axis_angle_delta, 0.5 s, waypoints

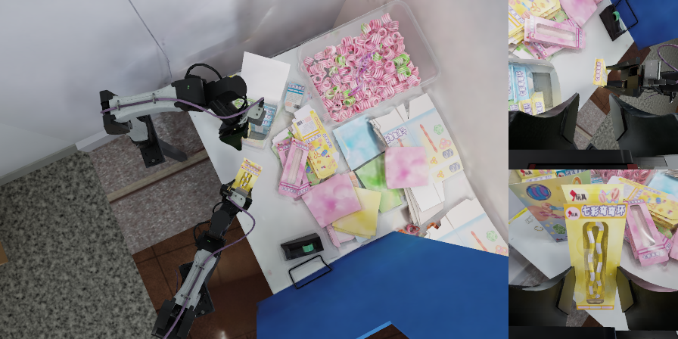R 308 10 154, 70 65 -30, 67 -74 -2, 61. L 356 136 299, 37 -73 -57, -56 -67 49, 49. Camera 339 -25 1284, 2 6 -100, 94 -33 0

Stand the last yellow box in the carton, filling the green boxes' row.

right position: 0.6 3.1 3.3; rotation: 0.55 -0.77 0.32 11.9; gripper: 5.0
left position: 0.0 0.0 0.0; rotation: 0.73 0.69 0.03 0.1; gripper: 5.0
